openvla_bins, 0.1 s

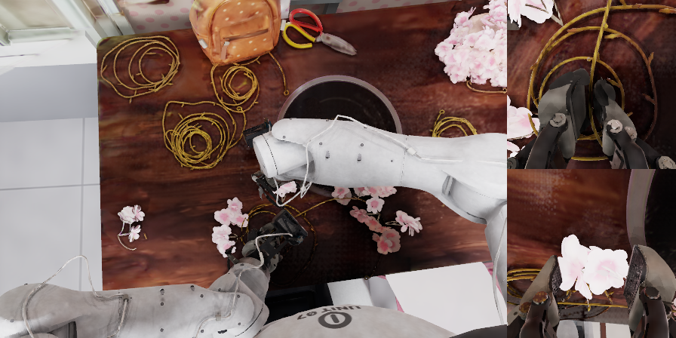R 67 33 915, 4 27 96, 92 -38 7, 60. L 45 145 894, 32 -40 86, 69 72 8, 4. Camera 930, 0 -18 -98

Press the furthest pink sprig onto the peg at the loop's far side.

128 128 127 128 128 128 134 128 128 128 128 128 128 0
